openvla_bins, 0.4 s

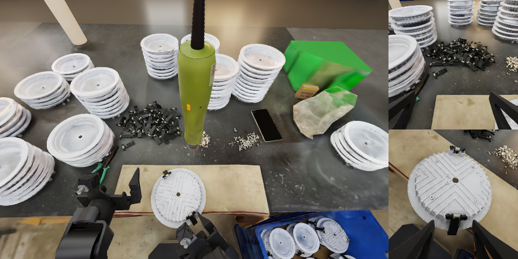R -5 257 396, -35 -20 91, 79 -59 17, 51. L -212 120 408, -2 -61 79, 100 3 5, 99. Camera 534, 2 -53 -85

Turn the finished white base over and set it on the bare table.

125 151 120 194 172 84 116 128 128 128 128 128 128 252
